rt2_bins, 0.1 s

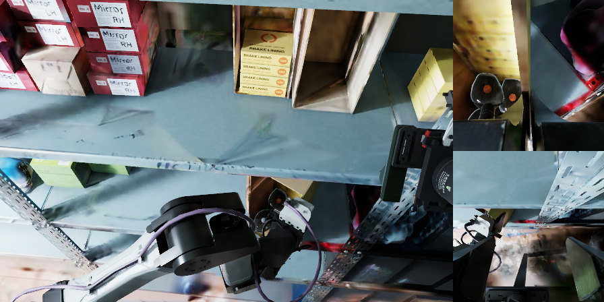R 205 -293 480, 81 -1 -58, -1 -100 0, 86. L 299 -186 135, 86 -49 -14, -49 -87 3, 2. Camera -85 -39 904, 59 5 -81, 9 -100 0

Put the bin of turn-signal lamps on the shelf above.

0 128 128 128 128 128 128 0 123 131 135 125 127 129 255
